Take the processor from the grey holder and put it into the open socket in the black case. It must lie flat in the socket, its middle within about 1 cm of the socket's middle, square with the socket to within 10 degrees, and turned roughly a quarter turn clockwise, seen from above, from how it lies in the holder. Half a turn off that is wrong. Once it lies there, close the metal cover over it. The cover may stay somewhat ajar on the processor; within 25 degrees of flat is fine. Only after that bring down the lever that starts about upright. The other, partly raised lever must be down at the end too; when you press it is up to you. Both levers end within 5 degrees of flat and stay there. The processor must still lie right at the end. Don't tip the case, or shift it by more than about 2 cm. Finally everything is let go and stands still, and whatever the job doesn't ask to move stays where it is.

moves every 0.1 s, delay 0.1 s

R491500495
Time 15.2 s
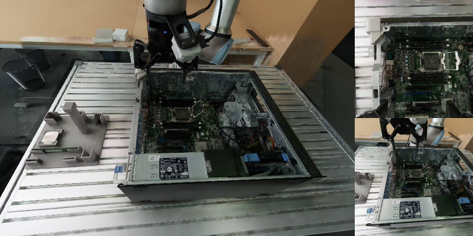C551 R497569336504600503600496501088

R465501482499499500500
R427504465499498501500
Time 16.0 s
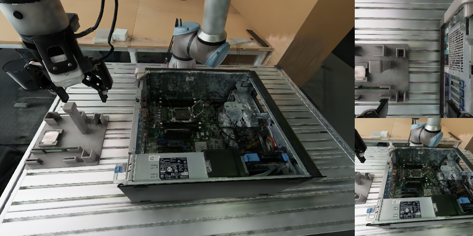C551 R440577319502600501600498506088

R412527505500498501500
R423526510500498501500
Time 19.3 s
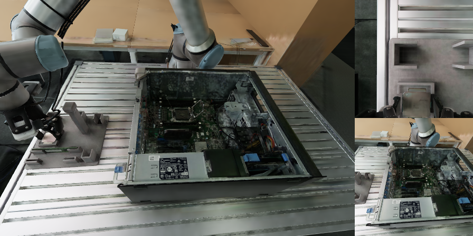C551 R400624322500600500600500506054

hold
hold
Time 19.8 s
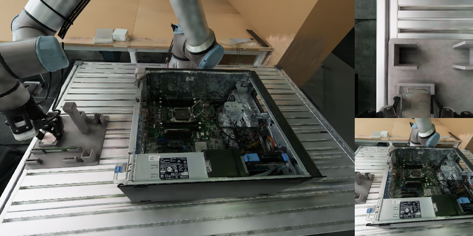C551 R400624322500600500600500506053

R500500500500500500460
R500500500500500500460
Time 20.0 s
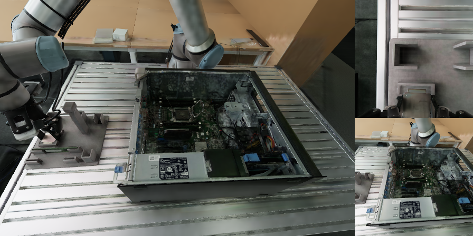C551 R400624322500600500600500507045

R500500500500500500460
R500500500500500500460
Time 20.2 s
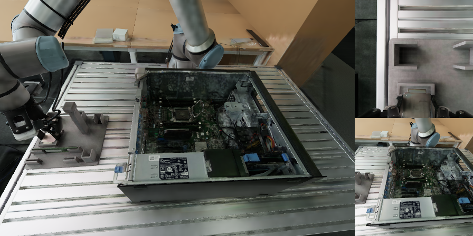C551 R400624322500600500600500506045

hold
hold
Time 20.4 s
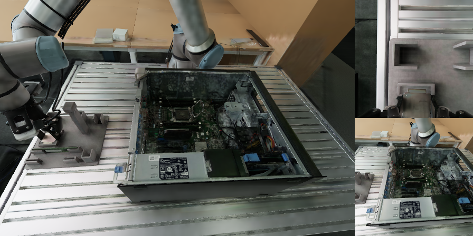C551 R400624322500600500600500506045

hold
hold
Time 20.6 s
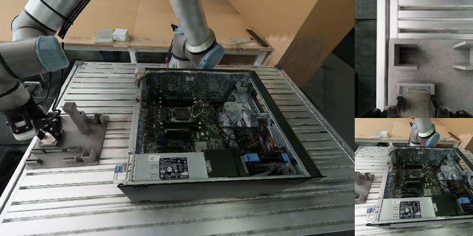C551 R400624322500600500600500506045

R500494500
R500488500
R500485500
R499489499
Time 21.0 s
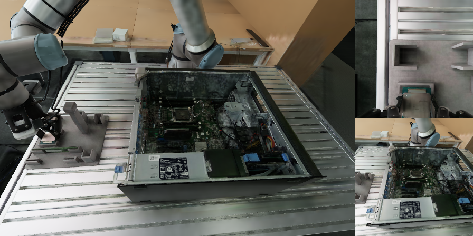C551 R400623322500600500600500506045

R499495499
R499497499
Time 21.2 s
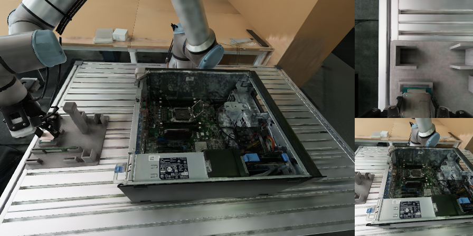C551 R400621322500600500600500506045

R500498499
R500498499
R500498499
hold
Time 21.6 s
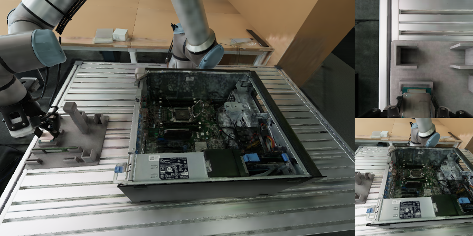C551 R400621322500600500600500506045

hold
hold
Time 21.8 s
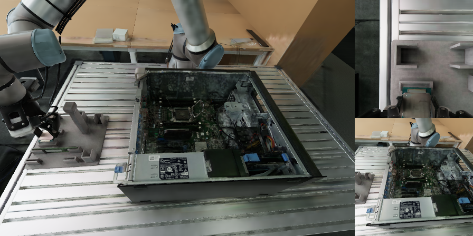C551 R400621322500600500600500506045

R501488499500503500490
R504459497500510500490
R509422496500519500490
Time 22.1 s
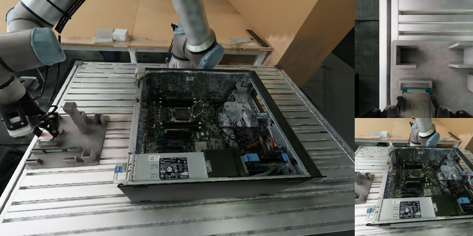C551 R400618322500600500600500504045

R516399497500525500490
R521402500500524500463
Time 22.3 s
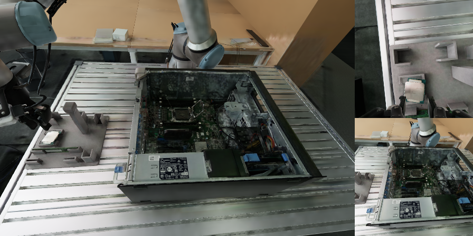C551 R402603321500600500600500491032

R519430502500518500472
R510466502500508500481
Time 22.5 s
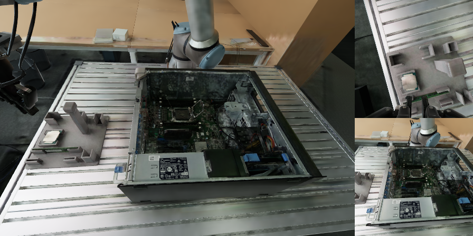C551 R406585321500600500597500476014

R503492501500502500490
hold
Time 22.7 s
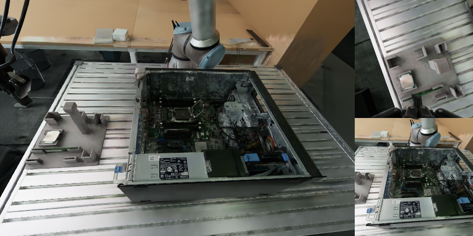C551 R408580321500600500596500472000

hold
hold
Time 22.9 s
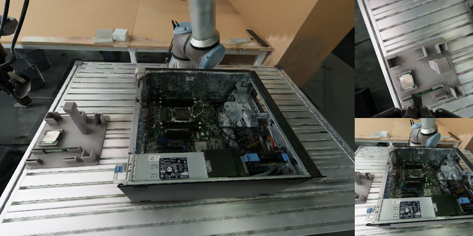C551 R408580321500600500596500472000

R500501500500500500540
R500501500500500500540
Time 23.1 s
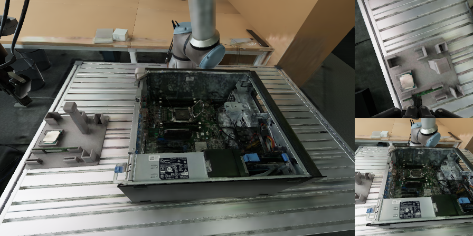C551 R408580321500600500596500472001

R500500500500500500540
R500500500500500500540
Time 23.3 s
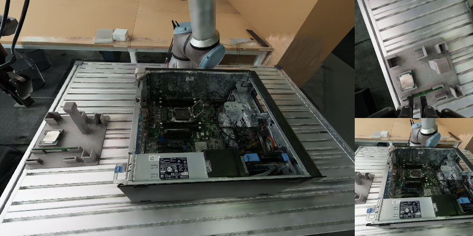C551 R408580321500600500596500472020

R500500500500500500530
R500500500500500500517
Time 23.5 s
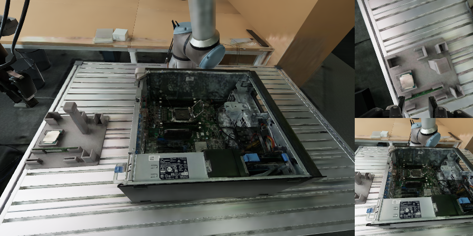C551 R408580321500600500596500472046

hold
hold
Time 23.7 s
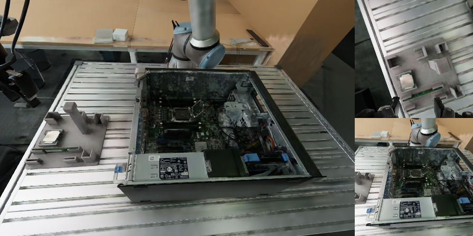C551 R408580321500600500596500472057

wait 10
R497512499500498499500
R489541498500492498500
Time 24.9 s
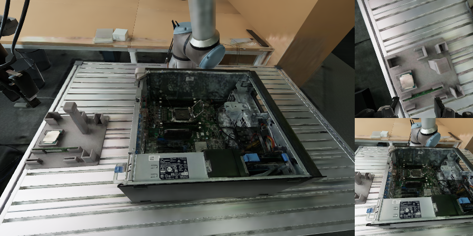C551 R408580321500600500596500472057

R482578499500485497500
R480601502499480496500
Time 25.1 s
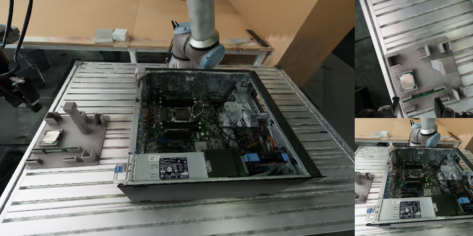C551 R405588321501600500597499478057

R486598505499480496500
R492570505499486497500
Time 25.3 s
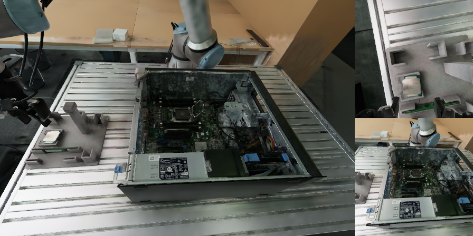C551 R402607321503600500599496491057

R498534503500494498500
R499509501
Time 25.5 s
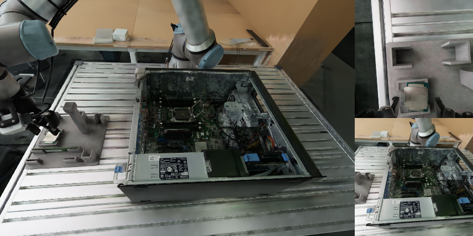C551 R401620322505600499600495499057

hold
hold
